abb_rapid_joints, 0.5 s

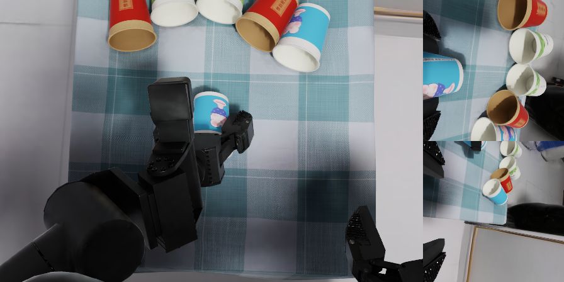R joints 58 -9 -5 -144 -5 26 4, 265 -233 173, 81 11 -58, 15 -99 2, 82. L joints -5 19 -48 -97 59 19 47, 392 -1 37, 62 -16 -77, 2 -97 22, 61. Camera 159 -11 932, 22 1 -98, 4 -100 0
T_ROB_R: MoveAbsJ [58.4,-9.2,-4.6,-144.1,-5.3,25.9,3.9], vmax, fine, tool0;
T_ROB_R: g_MoveTo 82.4;
T_ROB_L: MoveAbsJ [-5.5,18.8,-47.8,-96.7,59.0,19.0,47.5], vmax, fine, tool0;
T_ROB_L: g_MoveTo 60.7;

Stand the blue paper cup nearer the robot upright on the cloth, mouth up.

T_ROB_L: MoveAbsJ [-8.4,15.5,-38.3,-99.5,83.5,25.1,62.4], vmax, fine, tool0;
T_ROB_L: g_MoveTo 55.4;
